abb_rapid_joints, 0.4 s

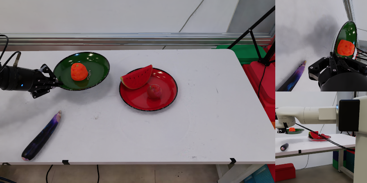R joints -142 11 18 -133 -77 -84 109, 394 293 105, 69 -22 -69, 66 -21 72, 6. Camera 131 -217 627, 55 34 -76, 51 -86 -2
MoveAbsJ [-141.9,11.0,18.0,-132.9,-76.5,-83.6,108.9], vmax, fine, tool0;
g_MoveTo 6.3;

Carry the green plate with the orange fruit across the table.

MoveAbsJ [-143.6,13.8,14.1,-134.7,-79.3,-79.0,107.1], vmax, fine, tool0;
g_MoveTo 0.0;
